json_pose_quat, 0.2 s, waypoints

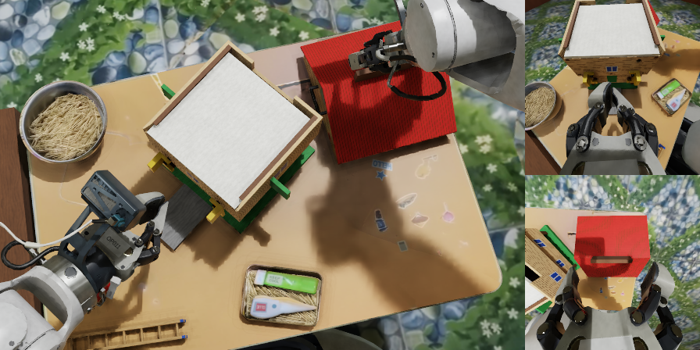R 509 -218 149, 34 5 -94, 13 -99 0, 112. L 352 109 125, 59 -69 -42, -76 -65 0, 0. Camera 164 8 949, 25 -4 -97, -14 -99 0
{"right": {"position": [0.509, -0.218, 0.149], "rotation": [0.014, -0.983, -0.064, -0.173], "gripper": 0.112}, "left": {"position": [0.352, 0.109, 0.125], "rotation": [0.226, 0.765, -0.354, 0.489], "gripper": 0.000}}

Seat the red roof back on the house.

{"left": {"position": [0.348, 0.115, 0.119], "rotation": [0.225, 0.766, -0.355, 0.486]}}
